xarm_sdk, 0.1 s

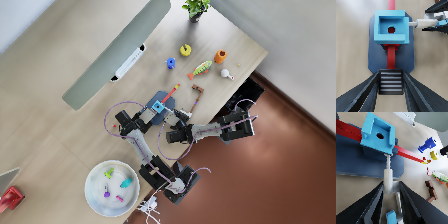R 285 -51 47, 71 -30 -64, 3 -89 45, 29. L 375 67 57, -2 -51 -86, -100 1 1, 44. Camera 240 50 1176, 7 -7 -100, -75 -66 0
right.set_servo_cartesian([285.3, -51.5, 46.8, 145.0, -38.7, 25.6])
right.set_gripper_position(277)
left.set_servo_cartesian([374.8, 66.9, 56.6, 179.1, -31.0, -90.0])
left.set_gripper_position(418)

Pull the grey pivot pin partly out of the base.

right.set_servo_cartesian([285.1, -46.2, 50.0, 145.3, -35.1, 22.6])
right.set_gripper_position(181)
left.set_servo_cartesian([374.8, 68.1, 56.7, 178.5, -31.0, -88.7])
left.set_gripper_position(396)
